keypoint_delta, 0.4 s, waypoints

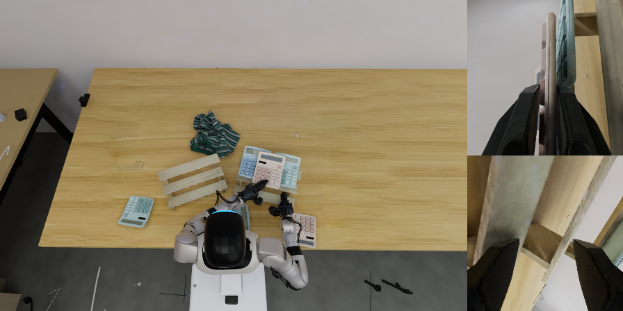R 232 1122 444, 9 46 89, -26 -85 46, 45. L 142 1048 487, 84 -7 54, 3 100 8, 12. Camera 1192, 0 86 51, 100 0 0

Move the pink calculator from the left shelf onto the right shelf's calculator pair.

R499504497499511493497505501 L501500500501491498502514500
